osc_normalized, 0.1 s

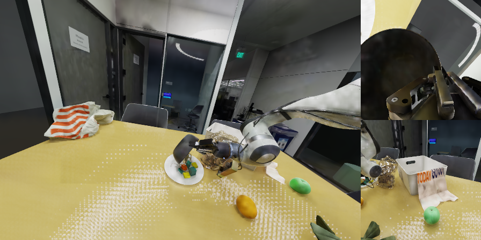R 490 386 191, 16 99 -1, -52 9 85, 6. Camera 87 515 444, 94 -13 -32, -8 -98 17

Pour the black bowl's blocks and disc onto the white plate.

[0.000, 0.000, 0.000, 0.000, 0.000, 0.000, 1.00]
